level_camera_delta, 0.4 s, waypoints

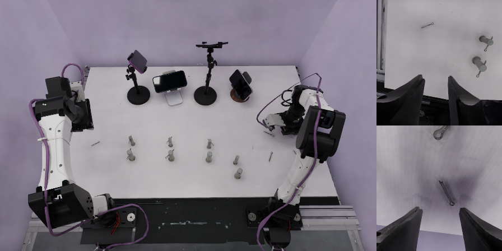R 458 931 554, 0 100 -2, -23 2 97, 48. L -360 738 447, -11 87 49, 98 0 21, 30. Camera 960, 0 85 52, 100 0 0

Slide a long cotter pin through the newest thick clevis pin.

R502520499501500501499 L500500500500500500501
